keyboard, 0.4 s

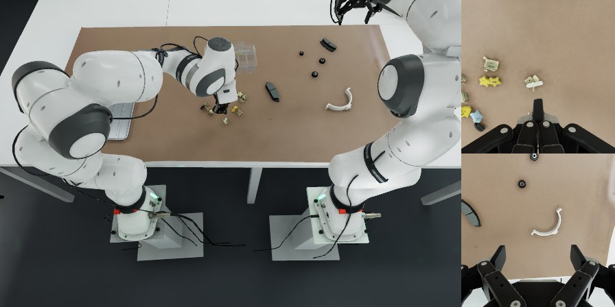R 418 650 819, 6 100 -6, 100 -6 -4, 87. L -42 890 618, 0 100 1, -51 1 -86, 0. Camera 987, -2 90 43, 100 2 0

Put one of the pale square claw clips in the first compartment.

L> a2 r10 w8 q15
